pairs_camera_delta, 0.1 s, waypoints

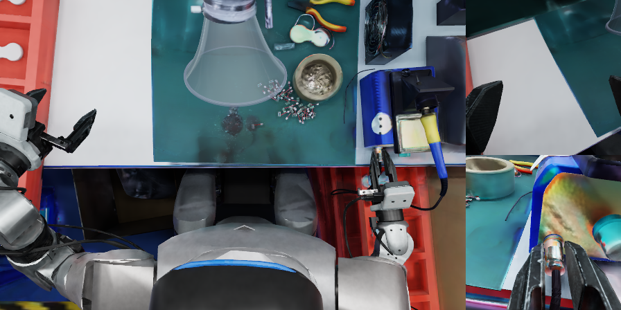R 293 1 698, -7 -98 21, 99 -10 -14, 14. L -256 -77 537, 36 -71 60, 91 40 -6, 82. Camera 734, -3 0 -100

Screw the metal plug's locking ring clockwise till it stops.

R: position x=-1 y=-1 z=+1 rotation rx=-0.1 ry=-1.6 rz=+0.0 grip=-3 | L: position x=+0 y=+0 z=+0
